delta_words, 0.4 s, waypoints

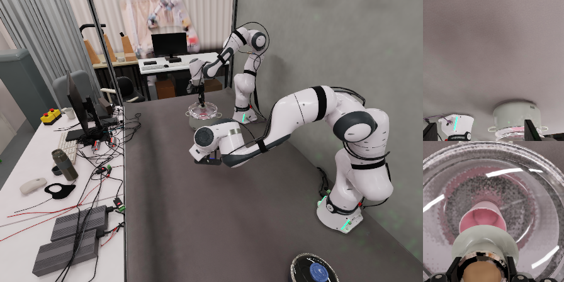R -69 746 1469, 17 99 0, 8 -1 100, 50. L 0 655 801, 7 71 70, -100 1 9, 88. Camera 950, 0 61 79, 100 0 0

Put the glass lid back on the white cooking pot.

R right 5 down 7 near 5 cw 1 close 40 L right 0 tipaway 0 open 1
